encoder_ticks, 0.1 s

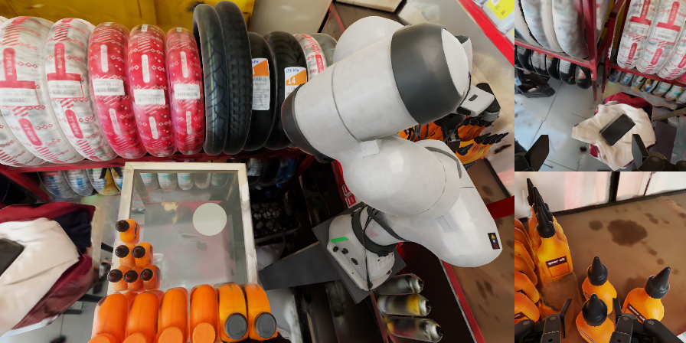R joints -112 -65 74 -166 24 140 62, 95 -849 402, -53 -49 -69, -72 69 7, 46. L joints 4 -63 8 -159 3 123 7, 347 548 569, 46 -2 -89, 1 -100 3, 89. Camera 57 6 876, 33 -40 -86, -46 -86 23
776,1314,2894,155,2320,3642,2750,46,2090,1333,2138,233,2078,3451,2127,89

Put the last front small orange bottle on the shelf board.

833,1279,2875,166,2313,3569,2770,46,2090,1333,2138,233,2078,3451,2127,90
